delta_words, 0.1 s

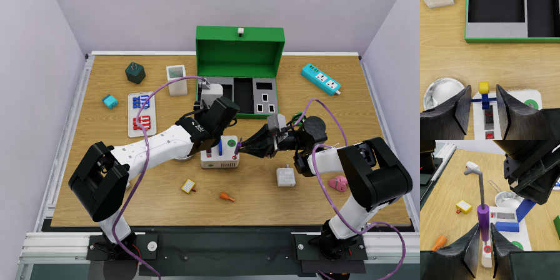R 95 791 425, -100 -4 -7, -6 -9 99, 13. L -5 804 525, -2 56 83, 100 3 0, 31. Camera 947, 0 87 49, 100 0 0

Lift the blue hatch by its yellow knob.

R left 1 up 13 away 7 tipaway 1 cw 2 close 13 L left 1 up 26 away 12 tipaway 3 ccw 2 tipright 2 open 1
